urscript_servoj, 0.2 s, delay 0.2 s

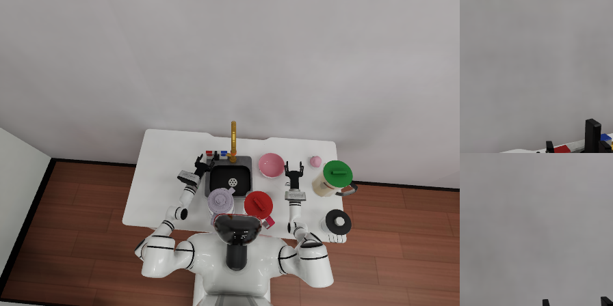R joints 17 119 50 19 -126 -70 -5, 475 -296 153, 100 -2 8, -3 -100 9, 62. L joints -2 -110 -58 -75 129 16 25, 481 166 166, 93 -29 -22, -31 -95 -2, 57. Camera -23 16 1345, 42 2 -91, 5 -100 0
servoj([0.2933, 2.0791, 0.8718, 0.3320, -2.1950, -1.2160, -0.0948]) # right
rq_move(0) # right
servoj([-0.0330, -1.9169, -1.0080, -1.3128, 2.2458, 0.2848, 0.4293]) # left
rq_move(21) # left

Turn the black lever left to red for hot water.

servoj([-0.1533, -1.9881, -1.1137, -1.2821, 2.2219, 0.1091, 0.4763]) # left
rq_move(25) # left
